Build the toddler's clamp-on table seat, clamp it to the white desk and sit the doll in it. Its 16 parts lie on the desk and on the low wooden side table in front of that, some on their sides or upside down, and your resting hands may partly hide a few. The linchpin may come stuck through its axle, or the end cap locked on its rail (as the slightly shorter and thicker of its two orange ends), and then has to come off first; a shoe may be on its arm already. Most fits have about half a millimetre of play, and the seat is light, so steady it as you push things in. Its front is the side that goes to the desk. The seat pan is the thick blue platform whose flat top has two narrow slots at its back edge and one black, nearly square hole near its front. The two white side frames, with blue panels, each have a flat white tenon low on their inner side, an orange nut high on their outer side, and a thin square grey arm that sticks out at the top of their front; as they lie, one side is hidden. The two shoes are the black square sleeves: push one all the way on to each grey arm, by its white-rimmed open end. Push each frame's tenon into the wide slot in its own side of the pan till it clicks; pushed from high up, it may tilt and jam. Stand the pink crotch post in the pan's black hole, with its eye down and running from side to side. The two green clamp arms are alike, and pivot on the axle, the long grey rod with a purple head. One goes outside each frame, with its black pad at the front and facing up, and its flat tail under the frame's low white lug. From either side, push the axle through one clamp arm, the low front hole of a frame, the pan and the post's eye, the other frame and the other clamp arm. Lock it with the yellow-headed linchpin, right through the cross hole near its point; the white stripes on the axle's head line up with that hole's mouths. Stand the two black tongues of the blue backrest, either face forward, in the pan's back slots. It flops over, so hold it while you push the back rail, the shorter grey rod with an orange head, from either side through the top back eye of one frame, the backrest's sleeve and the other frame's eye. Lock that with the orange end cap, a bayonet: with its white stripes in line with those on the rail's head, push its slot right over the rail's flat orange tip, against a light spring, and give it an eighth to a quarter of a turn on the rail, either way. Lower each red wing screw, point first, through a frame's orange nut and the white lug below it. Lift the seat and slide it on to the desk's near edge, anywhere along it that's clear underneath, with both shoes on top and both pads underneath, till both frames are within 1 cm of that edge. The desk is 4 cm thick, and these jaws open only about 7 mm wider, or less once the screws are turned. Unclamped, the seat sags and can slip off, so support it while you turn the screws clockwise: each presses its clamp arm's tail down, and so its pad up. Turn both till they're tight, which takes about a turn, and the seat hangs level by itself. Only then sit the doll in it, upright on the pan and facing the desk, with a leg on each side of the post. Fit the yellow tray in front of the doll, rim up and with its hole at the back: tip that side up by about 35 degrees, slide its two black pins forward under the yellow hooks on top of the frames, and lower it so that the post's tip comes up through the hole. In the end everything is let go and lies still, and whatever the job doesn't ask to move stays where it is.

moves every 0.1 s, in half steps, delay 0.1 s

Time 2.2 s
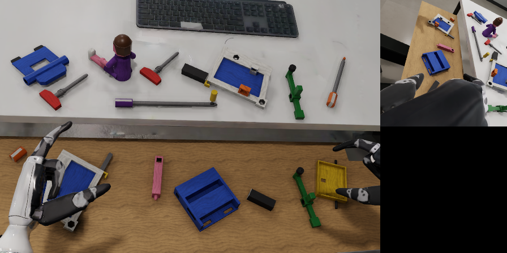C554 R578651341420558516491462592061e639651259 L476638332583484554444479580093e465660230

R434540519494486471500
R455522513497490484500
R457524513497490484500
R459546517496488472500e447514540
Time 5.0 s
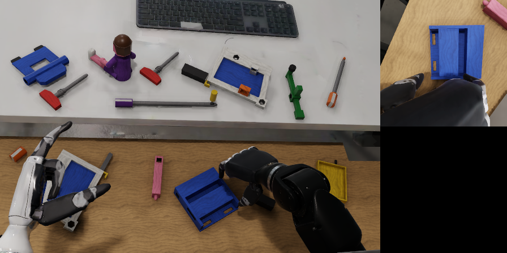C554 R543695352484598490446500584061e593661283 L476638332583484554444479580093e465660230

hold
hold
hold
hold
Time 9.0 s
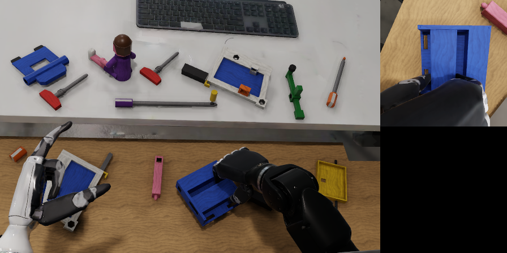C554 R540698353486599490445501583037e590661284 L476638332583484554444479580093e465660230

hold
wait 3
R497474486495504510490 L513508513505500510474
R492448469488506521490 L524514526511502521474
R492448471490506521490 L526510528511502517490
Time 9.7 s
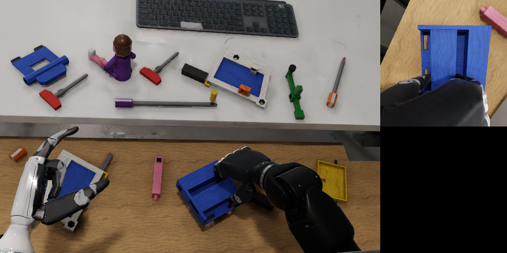C554 R540694351481597487446501584037e590661284 L477640333584488554445475580074e465661231

R496448476488508521490 L530512530513502521500
R496442472482508527490 L536516535516502527500
R497460486491504517490 L522508526511502515500
R501462492493506518490 L522506528511502515500
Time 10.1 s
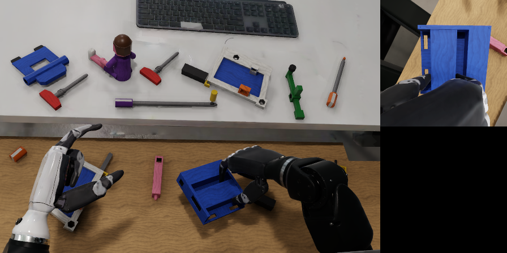C554 R539683346466592479450501587037e590662282 L483643339586498551452460578068e467663238

R499454486484506525490 L532514534516502527500
R504446494484508531490 L537518541518502529500
R510450503484510529490 L537516543518502529500
R513458509484510527490 L537514543518502529500
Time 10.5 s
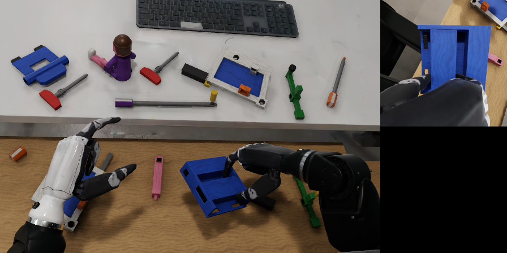C554 R539674343448580471454502589037e591661283 L488647345585510551462444574068e467664245

R517462513484510525490 L539514541518504529500e428476551
R517468519484510527490 L539520537516506533500
R517474521482508527490 L537520539515506535500
R514478525482510529490 L539516541518504531500e474484560
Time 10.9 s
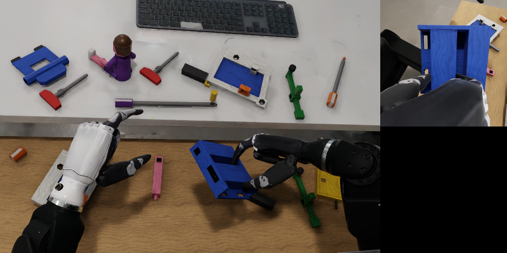C554 R540666345431564466458503591037e595660286 L496652353582523552477429567068e459661255

R514482529482510529490 L537516543518504531500
R514486531482510529490 L535518543516504533500
R512488533482510529490 L537514543516502531500
R509490537482510529490e517492515 L541512543518502529500e490480561
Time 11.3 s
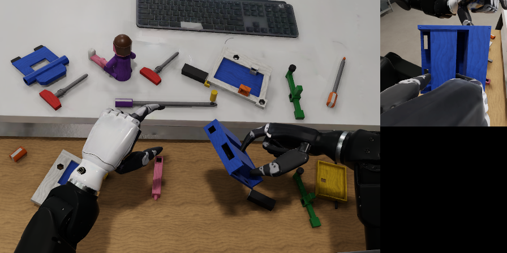C554 R543662350418543463462507592037e596659289 L503656360576536554497419559068e457659265

R507492537482510529490e521490516 L541512543518502527500e485476565
R513502539482510525490 L539516541518506533500
R509504539482510527490 L539514543518504531500
R503504538482510529490 L541514543518502529500
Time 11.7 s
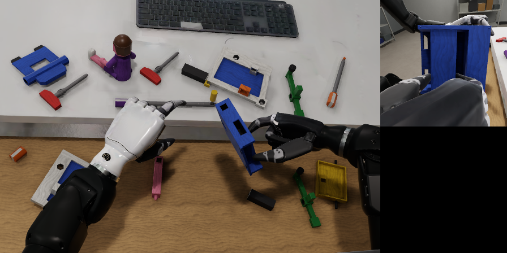C554 R545660356409520464466512593037e597657292 L511661368568546557517414549068e456656276

R497502538482510531490e505490516 L543514543518502529500e503474564
R491502535482510531490e505490516 L528504528511502517500e491474547
R494512532482508527490 L509496511503504508500
R490510529482508529490 L496494506
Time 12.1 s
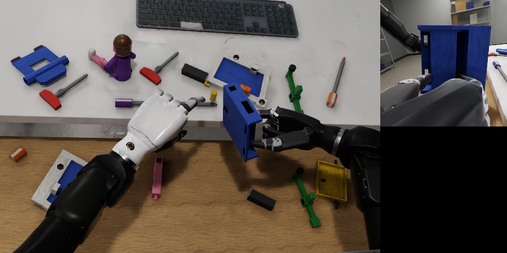C554 R544660363405494469468517593037e596655295 L518663374562551560531414540068e458652285

R486510531482508531490 L496500502
R478508526482508531490
R474508524480508531490e483488517 Le485486511
R469508518482508529490e483492513 Le483484513
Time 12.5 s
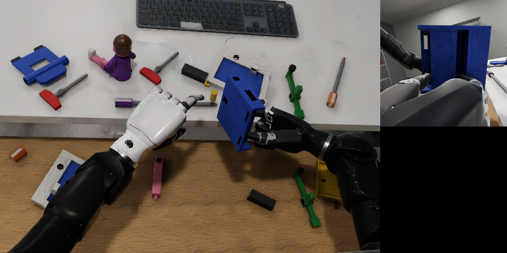C554 R542661368408470477469523592037e593653298 L518663374562551560531414541068e457652286

R469514512484506521490
R473510506489504517490 L498496502
R476506504491504515490
R480502505493504514490
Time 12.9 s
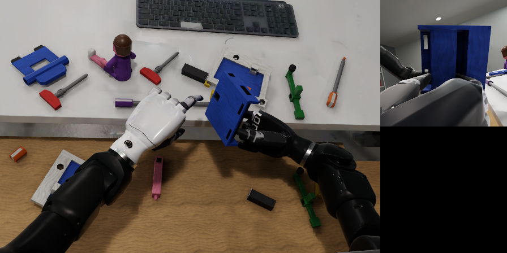C554 R537663370412454484469527591037e589652300 L517663374561551560532414541068e455650287

R480504503493504512490
R482502503493504512490 Le489488509
R482504503493504512490 Le489488509
R486504501495502508490
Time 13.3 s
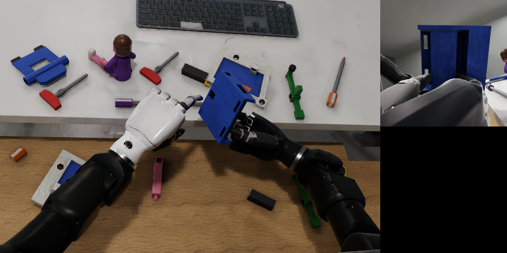C554 R534664371416447489469529590037e586651301 L517663374561551560531414541068e454649288

R490502501
R496500502
hold
hold
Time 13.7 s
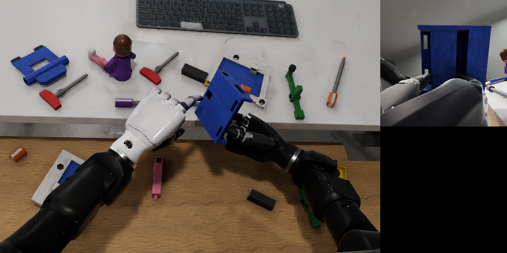C554 R533664371417445490469530590037e585651301 L517663374561552560532414541068e454649288

hold
hold
hold
hold
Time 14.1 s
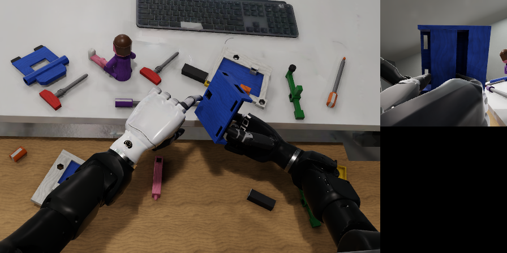C554 R533664371418444490469530590037e585651301 L517663374561551560532414541068e454649289

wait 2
L513506511502500498500
L525512520
L533516520502502500500
L525508510
L520508507
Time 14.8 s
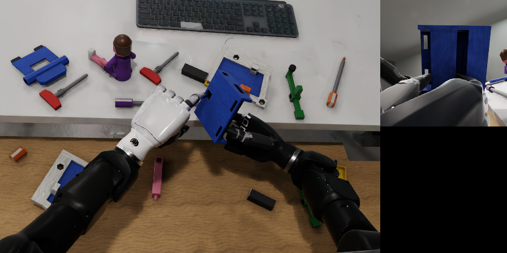C554 R533664371418444490469530590037e585651301 L520665378561550562530413540068e458649291

L515510509
L518512507
L518510507
L514506503e505492514
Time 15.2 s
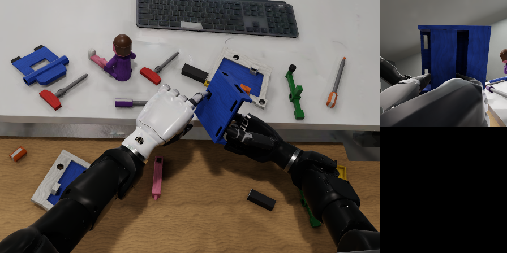C554 R533664371418444490469530590037e585651301 L522666380561550562530413540068e461649294

L512496503500502500480e497490514
L510488507500500502480
L508490505500500502460
L504498500498500502460
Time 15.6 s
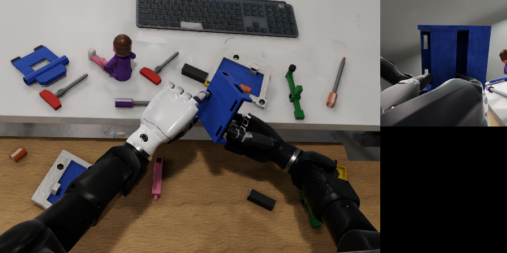C554 R533664371418444490469530590037e585651301 L524665381561549562530413539046e461648296

L502502500498502502462
L502502498500502500462
L502502500500500500462
L504502498
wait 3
R500500500500500500514
R500500500500500500510
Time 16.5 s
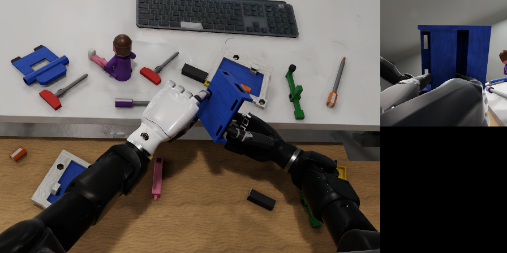C554 R533664371418444490469530590037e585651301 L524665381561549562531413539043e461648296

R500500500498500500506
hold
hold
hold
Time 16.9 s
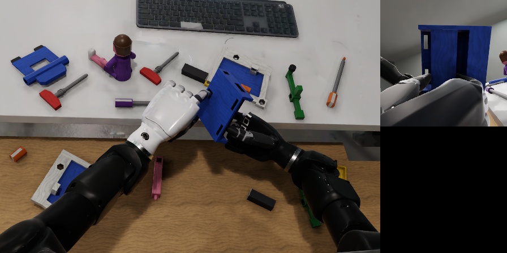C554 R533664371418444490469529590038e585651301 L524665381561549562530413539043e461648296

R503500490500500500520
R507500482500500500520
R517510487498500500511
R527522494
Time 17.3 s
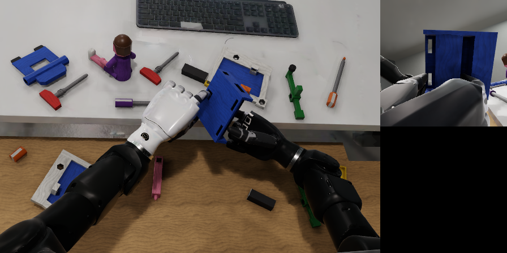C554 R534662370418444489469528591053e585652300 L524665381561550562531413539043e461648296

R528522500
R528520504
R524512506
R520508505
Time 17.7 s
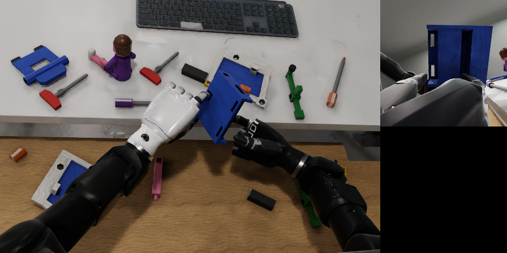C554 R538666370417445490469530590054e588652301 L524666381561550562531413540043e461648296

R518506505
R518506503
R518506503
R516508503
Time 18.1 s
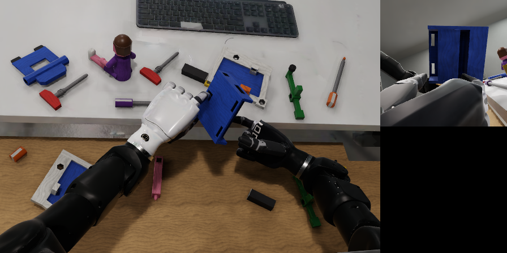C554 R540668370417445490469530590054e590650303 L524666381561550562531413540043e461648296

R512504505
R506498504
R504496502
hold
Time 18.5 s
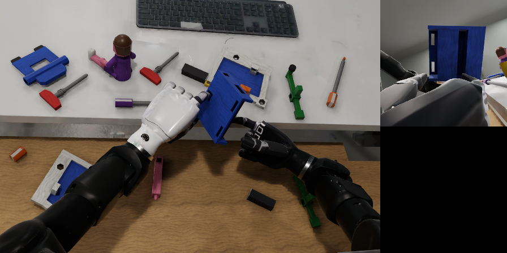C554 R542669370417445490469530590054e591649305 L524665381561550562531413539043e461648296

hold
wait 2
R528494498505506486500 L493500485501506514490
R554488498510510471500 L486500469502510528490
R571504491513514463500 L479504462503512536490
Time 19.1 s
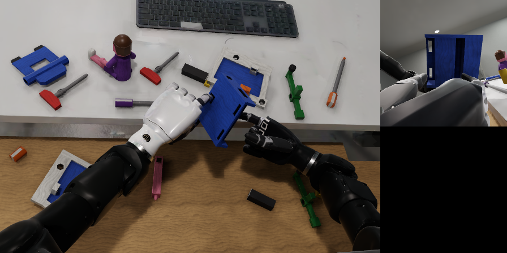C554 R545666372415449490472528592054e592651301 L525666378560554560538416538043e459647295

R575516487513514463500 L477508462503510536490
R575528491513514463500 L479514460502510534490
R573536493513514463500 L481514461502512534490
R567548495510514467500e552508468 L481518464504512532490
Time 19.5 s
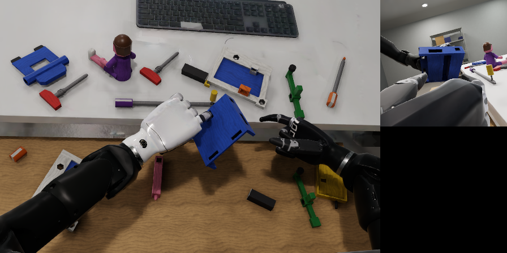C554 R558668371404472494487524596054e601656292 L522668370550567555561428533043e449642293

R563556495508512469500e546504473 L482518467504510530490
R549550494506508474500 L488516475500506522490
R544550495506510478500 L490516477501506520490
R544558497508510476500 L490520477502508522490
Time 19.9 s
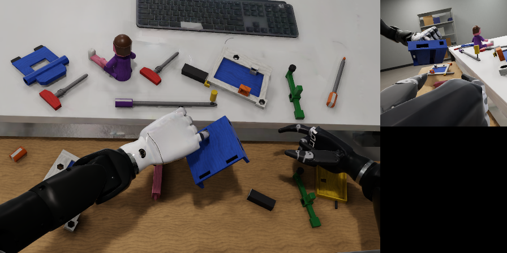C554 R569676370400490501499519598054e608657288 L519672364540575553576441527043e443638292

R546564495506508476500 L490522475502508522490
R530542496501506486500 L488532469502510528490
R512518497498502494500 L487540461502512534490
R502506498 L485546459502512534490
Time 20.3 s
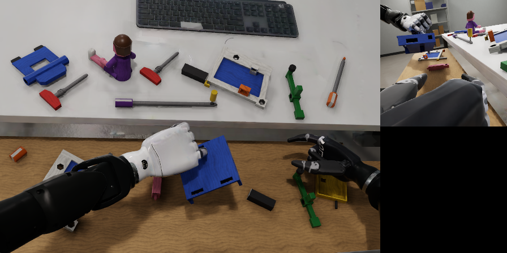C554 R575684370400501505505515599054e611657286 L518678358528581552587456521043e440635292

R500506500 L485550459502512534490
R502506500 L489552461500512532490
R500506498 L494546466500510526490
L496536474501508520490
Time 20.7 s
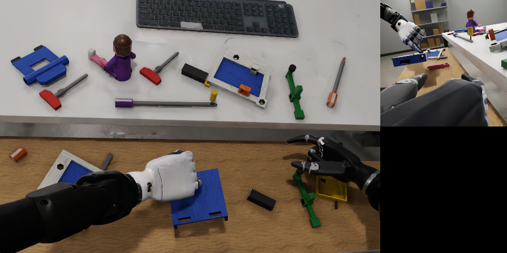C554 R575685370400502505505516599054e611657286 L515688350513585551597478513043e439634292

L498530478499506516490
L499526482499506514490
L499522486501504510490
L499518490501502508490
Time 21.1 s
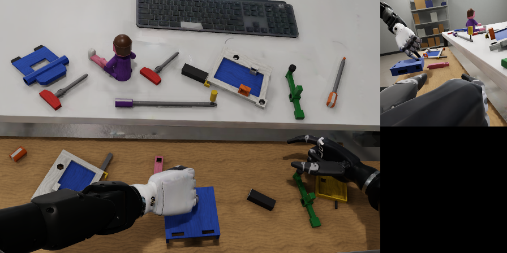C554 R575685370400502505505516599054e611657286 L514694346505586551599489508043e440634293

L499516490500502506490e503492512
L501514490500502506490e503490514
L498512494500502506490
L498508498502500506490
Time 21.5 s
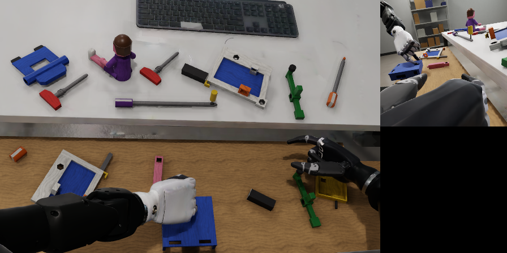C554 R576685370400502505505516599054e611657286 L514697343502586551600495506043e440634294

L498510498
L500506498
hold
hold
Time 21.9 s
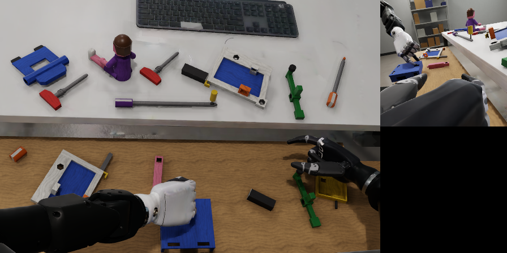C554 R576685370400502505505516599054e611657286 L513698343500586551600497505043e441634294

hold
L500510502
L500516502
L500518498
L500516498
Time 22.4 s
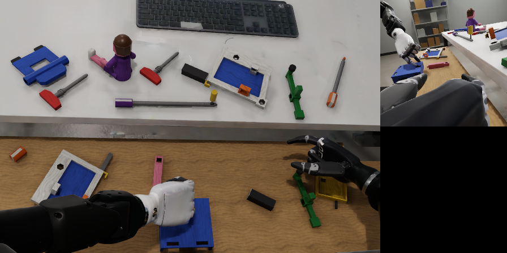C554 R576685370400502505505516599054e611657286 L513700344499586551600498506043e441635294

L502510498
L502510498
L502512498
L502512498
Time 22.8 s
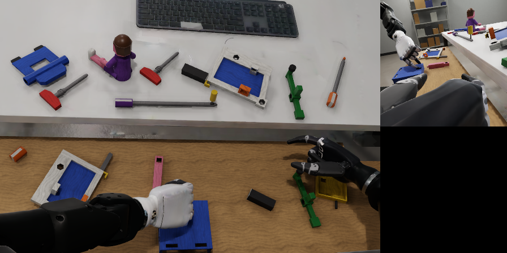C554 R576685370400502505505516599054e611657286 L513702343499586551600498506043e442636294

L502506498
hold
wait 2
L502500500500502500514
L502500500500502500510
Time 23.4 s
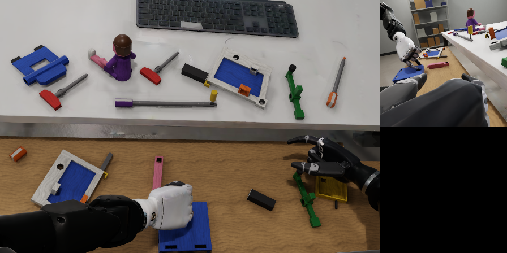C554 R576685370400502505505516599054e611657286 L513703343499586551600498506043e442636293

L502500498500500500506
hold
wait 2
L496500500500500500510
L494500500500500502510
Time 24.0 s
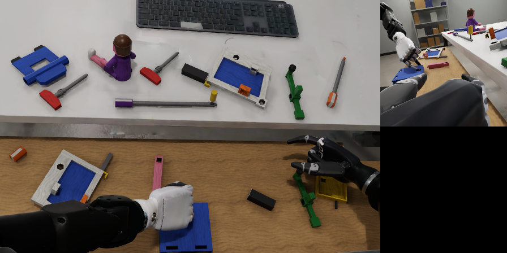C554 R576685370400502505505516599054e611657286 L513703343499586551600497506045e442636293

L494490496500500502507
L495478490
L492462477
L492450469
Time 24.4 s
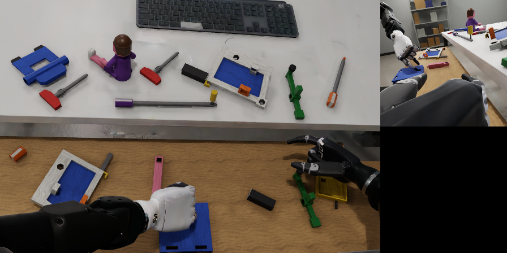C554 R576685370400502505505516599054e611657286 L514700341500586552600497505050e441635293

L491468479
L492490493
L492502499
L492504499
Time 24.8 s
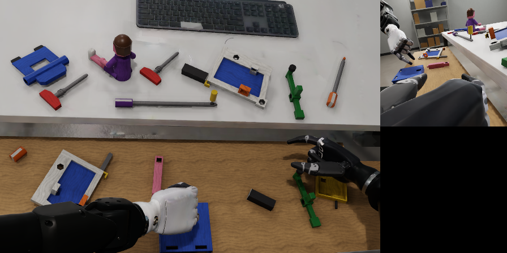C554 R576685370400502505505516599054e611657286 L514694338501585552600496505050e438633292

L492504499
L492504499
L494502500
hold
hold
